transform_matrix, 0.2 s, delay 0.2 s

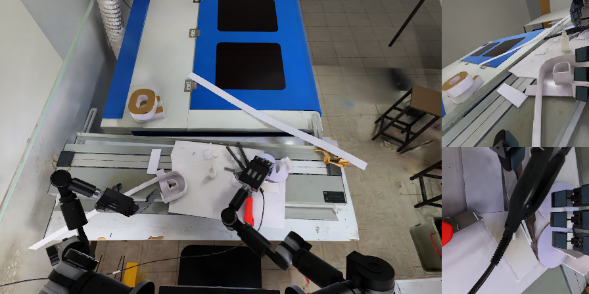R 537 -141 43, 1 0 -100, -34 94 -1, 72, tips -111 -56 137, -129 -137 139, -104 -156 137, -80 -175 130. L 416 435 122, 93 -1 -38, -1 -100 1, 114, tips -112 41 144, -161 175 130, -136 196 130, -109 215 122. Camera 34 2 1273, 47 1 -88, 3 -100 1
right matrix: -0.939 -0.344 0.008 0.537 -0.344 0.939 -0.004 -0.141 -0.006 -0.006 -1.000 0.043; gripper: 0.072; thumb: -0.111 -0.056 0.137; index: -0.129 -0.137 0.139; middle: -0.104 -0.156 0.137; ring: -0.080 -0.175 0.130
left matrix: 0.378 -0.009 0.926 0.416 0.007 -1.000 -0.013 0.435 0.926 0.012 -0.378 0.122; gripper: 0.114; thumb: -0.112 0.041 0.144; index: -0.161 0.175 0.130; middle: -0.136 0.196 0.130; ring: -0.109 0.215 0.122

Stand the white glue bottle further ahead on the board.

right matrix: -0.924 -0.382 0.008 0.538 -0.382 0.924 -0.003 -0.141 -0.006 -0.006 -1.000 0.061; gripper: 0.071; index: -0.129 -0.136 0.139; middle: -0.103 -0.155 0.137; ring: -0.079 -0.175 0.130
left matrix: 0.377 -0.009 0.926 0.416 0.008 -1.000 -0.013 0.435 0.926 0.013 -0.377 0.122; index: -0.161 0.174 0.130; middle: -0.135 0.196 0.130
